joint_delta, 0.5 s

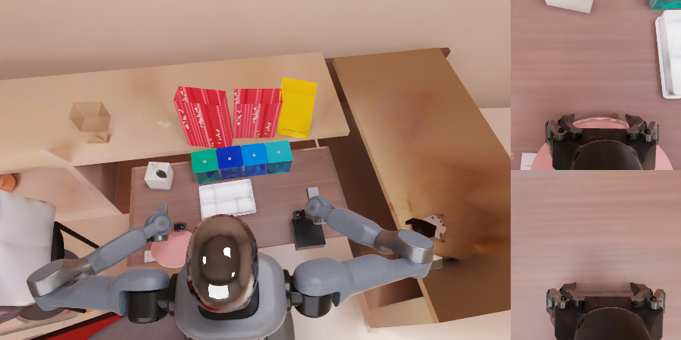R joints -12 20 -53 108 110 -34 42, 391 -316 33, 24 1 -97, 8 -100 1, 90. L joints 40 -22 27 -118 -115 26 -60, 343 287 32, 25 3 -97, 11 -99 0, 88. Camera -105 -47 1399, 48 -3 -88, -4 -100 1

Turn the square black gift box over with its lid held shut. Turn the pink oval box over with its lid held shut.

R548417442601377516437498 L517575507399592495528499
